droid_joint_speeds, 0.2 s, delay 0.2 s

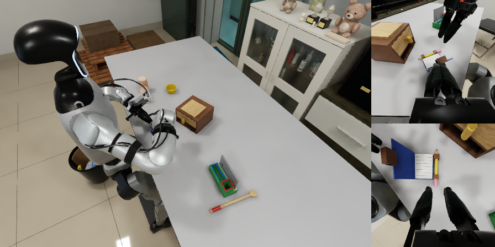R joints -46 -54 51 -23 98 73 -28, 237 -69 66, 24 33 -91, 82 -57 0, 21. L joints 21 32 -13 -39 -4 32 -44, 199 45 78, 44 -79 -42, -87 -49 0, 0. Camera 63 -555 719, 31 59 -74, 89 -46 0

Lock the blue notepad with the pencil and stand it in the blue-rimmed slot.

[0.01, 0.01, -0.01, 0.00, 0.00, 0.01, 0.00, 0.72, 0.00, 0.00, 0.00, -0.02, 0.00, 0.00, 0.00, 1.00]
